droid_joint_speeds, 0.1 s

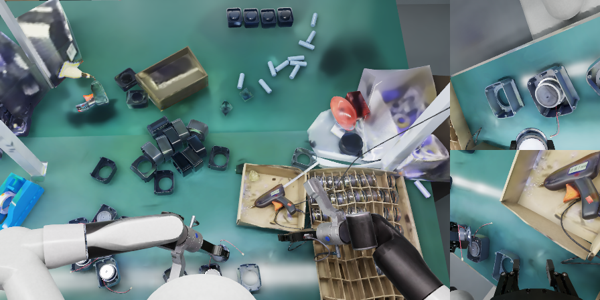R joints -64 91 48 -115 116 52 -3, 333 -235 133, 16 54 -83, 28 -83 -48, 39. L joints -85 34 104 -110 25 -25 -44, 293 -30 100, -7 -47 -88, 28 84 -46, 45. Camera 76 -25 1269, 43 -3 -90, -3 -100 2

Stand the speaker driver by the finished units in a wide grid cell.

[-0.04, 0.35, -0.01, 0.14, 0.23, 0.07, 0.20, 0.42, 0.05, -0.33, -0.02, 0.12, 0.55, -0.02, 0.23, 0.58]
